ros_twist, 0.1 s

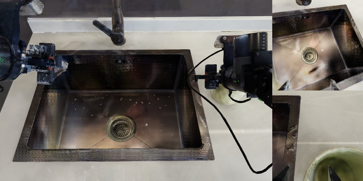R 467 -276 290, 69 -1 -72, -1 -100 1, 46. L 360 112 457, 58 -38 -72, -32 -92 22, 47. Camera 74 -37 756, 60 -2 -80, -3 -100 0

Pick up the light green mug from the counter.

right_twist: {linear: {x: 0.000, y: 0.000, z: 0.000}, angular: {x: 0.00, y: 0.00, z: 0.00}}
right_gripper: {position: 0.046}
left_twist: {linear: {x: 0.000, y: 0.000, z: 0.000}, angular: {x: 0.00, y: 0.00, z: 0.00}}
left_gripper: {position: 0.046}
